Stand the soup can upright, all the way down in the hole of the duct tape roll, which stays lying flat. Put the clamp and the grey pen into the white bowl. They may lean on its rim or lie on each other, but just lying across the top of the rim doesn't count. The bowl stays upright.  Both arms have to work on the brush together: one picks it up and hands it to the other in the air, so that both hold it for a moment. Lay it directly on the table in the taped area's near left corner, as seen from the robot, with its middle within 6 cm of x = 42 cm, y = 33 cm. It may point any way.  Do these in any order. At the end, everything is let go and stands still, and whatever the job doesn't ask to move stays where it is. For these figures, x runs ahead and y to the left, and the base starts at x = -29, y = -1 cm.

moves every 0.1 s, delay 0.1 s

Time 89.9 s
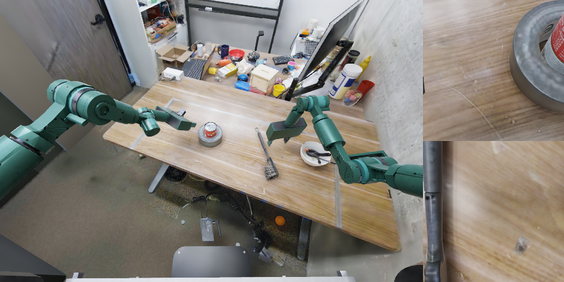C552 R579688392500598518599497515079e598615311 L469670414543571556579501439080e424562327 E500552

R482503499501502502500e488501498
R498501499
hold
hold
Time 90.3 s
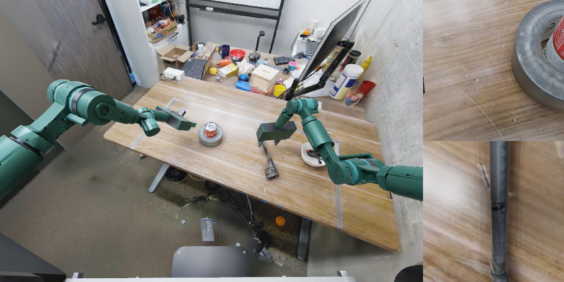C552 R570689391497598518599501511079e591614311 L469670414543571556579501439080e425562327 E500552

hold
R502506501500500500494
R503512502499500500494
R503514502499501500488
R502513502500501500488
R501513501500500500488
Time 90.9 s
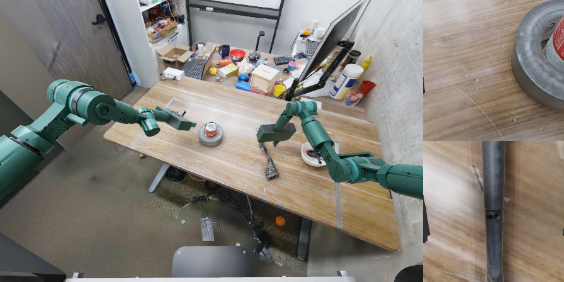C552 R571693392497598518599501510067e591613312 L469669414543571556579501439080e425562327 E500552

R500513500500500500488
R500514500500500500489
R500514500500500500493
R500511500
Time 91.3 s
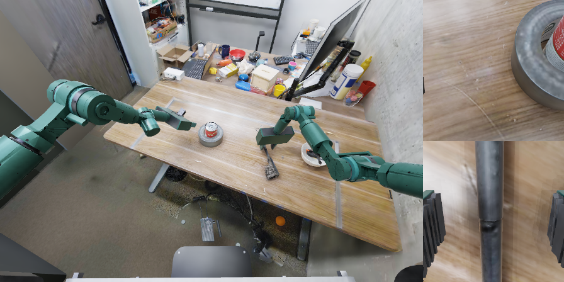C552 R572699392498598517599501510052e591612312 L469669414543571556579501439080e425562327 E500552

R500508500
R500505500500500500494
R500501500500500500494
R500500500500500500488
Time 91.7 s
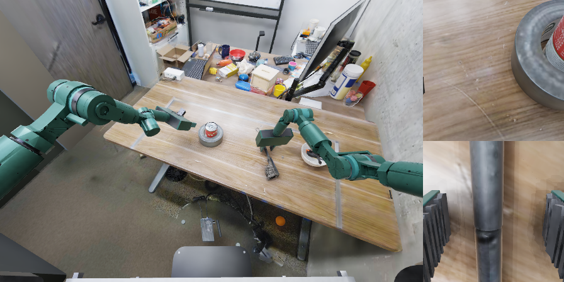C552 R572702392498598517600501510046e591612313 L469669414543571556579501439080e425562327 E500552

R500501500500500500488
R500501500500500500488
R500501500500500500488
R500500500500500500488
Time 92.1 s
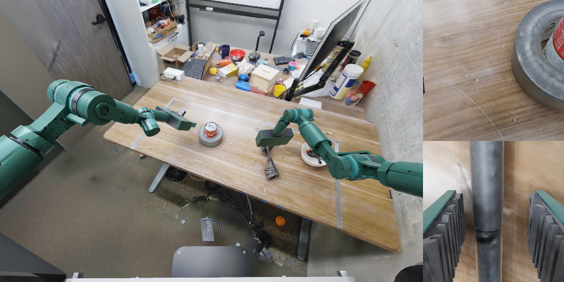C552 R572702392498598517600501510029e591612313 L469669414543571556579501439080e425562327 E500552

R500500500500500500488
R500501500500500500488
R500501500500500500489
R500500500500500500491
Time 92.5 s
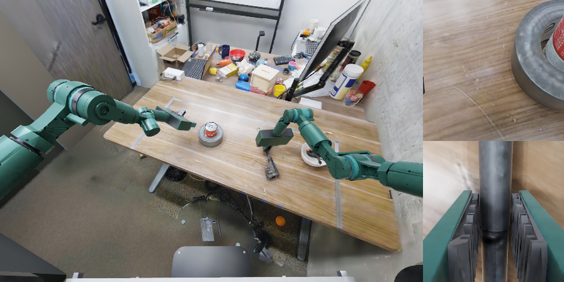C552 R572702392498598517600501510016e591612313 L469669414543571556579501439080e425562327 E500552

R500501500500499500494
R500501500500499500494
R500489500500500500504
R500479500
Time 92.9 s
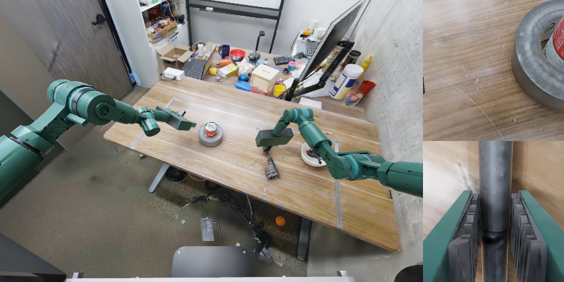C552 R572702392498598517599500511016e591612313 L469669414543571556579501439080e425562327 E500552

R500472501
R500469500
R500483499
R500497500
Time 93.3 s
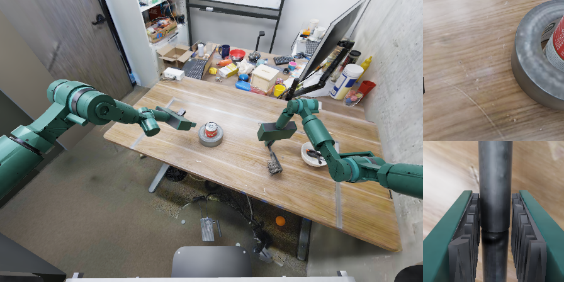C552 R572690392498598518599501511016e591613312 L469669414543571556579501439080e425562327 E500552

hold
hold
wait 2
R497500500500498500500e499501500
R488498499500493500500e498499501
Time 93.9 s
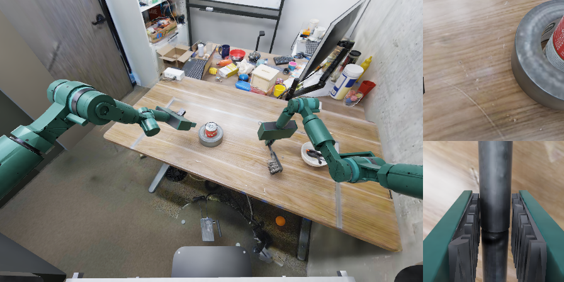C552 R572689392498598518599501511016e591613312 L469669414543571556579501439080e425562327 E500552

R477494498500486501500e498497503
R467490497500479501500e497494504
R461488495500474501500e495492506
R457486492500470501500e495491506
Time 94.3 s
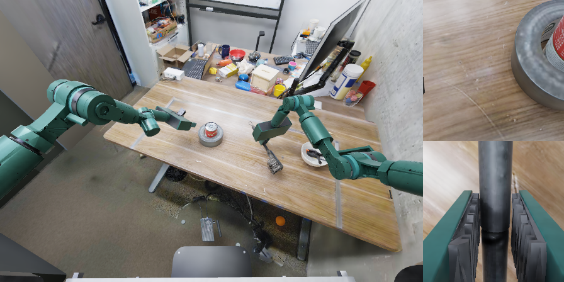C552 R562686391493598517594501535016e591611313 L469669414543571556579501439080e425562327 E500552

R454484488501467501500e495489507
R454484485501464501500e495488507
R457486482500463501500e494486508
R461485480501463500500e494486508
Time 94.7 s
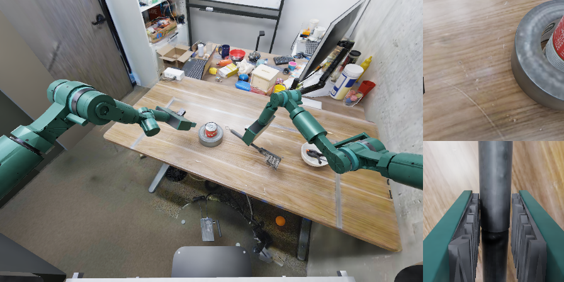C552 R542680386485598511564501577016e588606316 L469669414543571556579501439080e425562327 E500552

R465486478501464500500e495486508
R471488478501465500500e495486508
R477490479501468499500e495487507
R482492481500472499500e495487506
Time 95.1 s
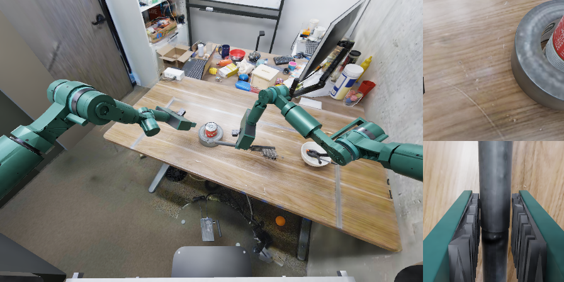C552 R528674376481598503514499599016e586600320 L469669414543571556579501439080e425562327 E500552

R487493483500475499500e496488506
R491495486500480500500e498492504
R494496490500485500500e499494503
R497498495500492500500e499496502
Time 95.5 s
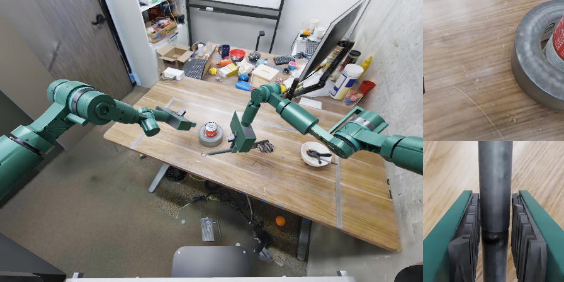C552 R523672369482598497480499598016e585596322 L469670414543571556579501439080e425562327 E500552

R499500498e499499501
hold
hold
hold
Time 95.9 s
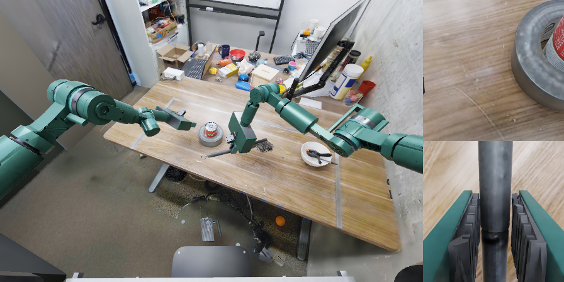C552 R522671368482598496475499597016e585595322 L469670414543571556579501439080e425561327 E500552

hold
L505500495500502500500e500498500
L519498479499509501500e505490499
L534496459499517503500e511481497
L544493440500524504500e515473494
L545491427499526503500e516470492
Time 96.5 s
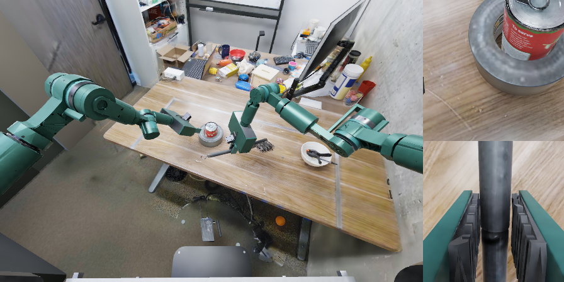C552 R522671368482598496475499597016e585595322 L479669401550573547567501426080e427556326 E500552

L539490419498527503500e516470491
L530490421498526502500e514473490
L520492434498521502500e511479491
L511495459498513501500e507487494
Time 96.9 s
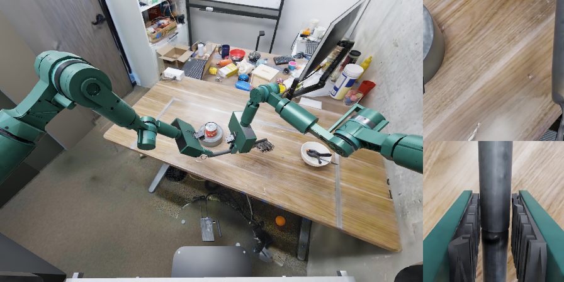C552 R522671368482598496475499597016e585595322 L494665368560576523535500406080e433545323 E500552

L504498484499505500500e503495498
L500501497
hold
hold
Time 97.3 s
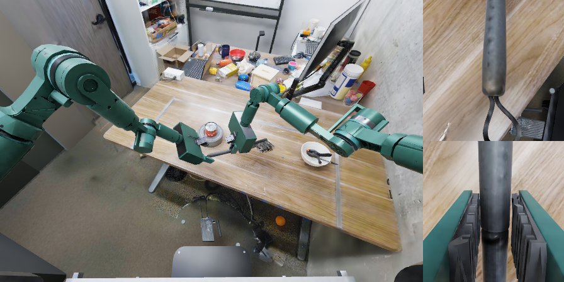C552 R522671368482598496475499597016e585595322 L496664360562577517527499404080e435542322 E500552

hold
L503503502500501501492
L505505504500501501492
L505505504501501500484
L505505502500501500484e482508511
